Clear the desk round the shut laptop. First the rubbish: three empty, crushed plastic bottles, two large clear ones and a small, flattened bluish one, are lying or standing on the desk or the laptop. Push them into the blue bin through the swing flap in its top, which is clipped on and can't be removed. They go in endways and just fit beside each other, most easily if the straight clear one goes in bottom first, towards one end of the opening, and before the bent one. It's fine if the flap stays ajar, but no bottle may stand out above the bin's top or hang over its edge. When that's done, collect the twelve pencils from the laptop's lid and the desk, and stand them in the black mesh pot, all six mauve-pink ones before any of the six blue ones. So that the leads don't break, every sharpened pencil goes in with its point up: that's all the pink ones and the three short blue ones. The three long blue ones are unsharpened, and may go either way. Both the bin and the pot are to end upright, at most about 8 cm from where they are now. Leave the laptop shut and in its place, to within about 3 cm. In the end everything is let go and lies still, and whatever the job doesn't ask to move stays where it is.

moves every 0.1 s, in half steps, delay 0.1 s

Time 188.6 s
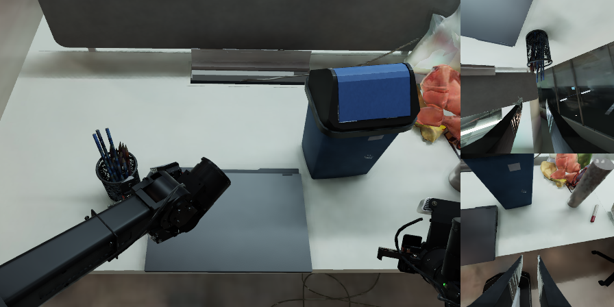C555 R586664319514575565598498481024 L461662353451555568415489449040

L496492499
L496494499
L498498499
L499500497
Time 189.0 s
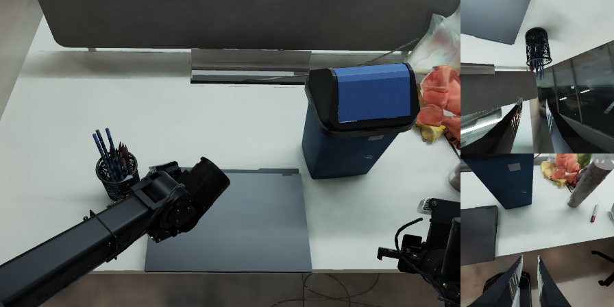C555 R586664319514575565598498481024 L460661353451554569415489448040

hold
hold
hold
hold
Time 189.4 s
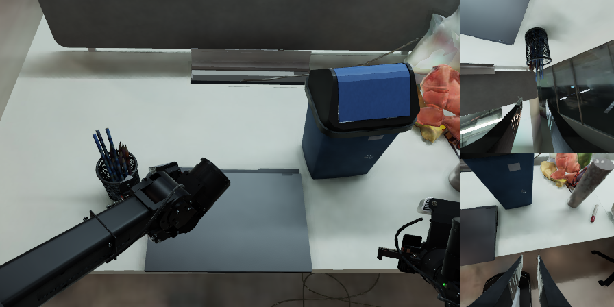C555 R586664319514575565598498481024 L461661353451553569415488448040

hold
hold
hold
hold
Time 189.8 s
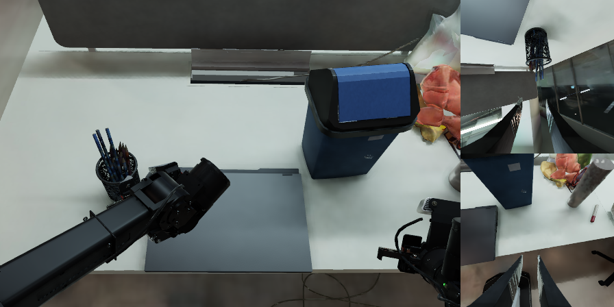C555 R586664319514575565598498481024 L460661353451553569415488448040

hold
hold
hold
hold
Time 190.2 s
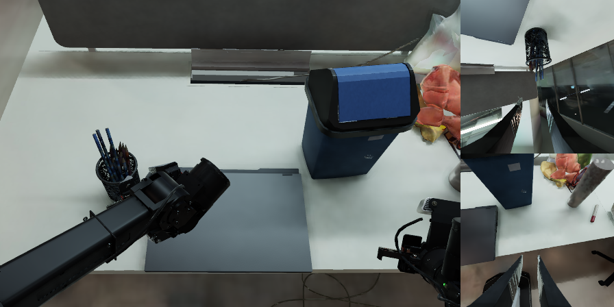C555 R586664319514575565598498481024 L460661353451553569415488448040

hold
hold
hold
hold
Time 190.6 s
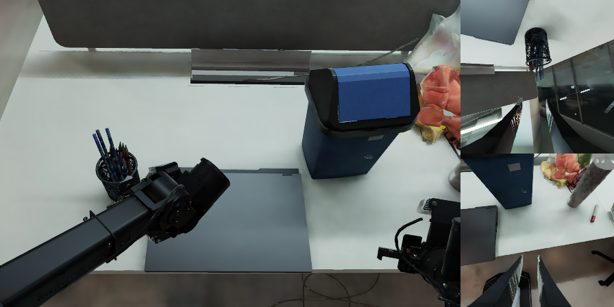C555 R586664319514575565598498481024 L460661353451553569415488448040

done
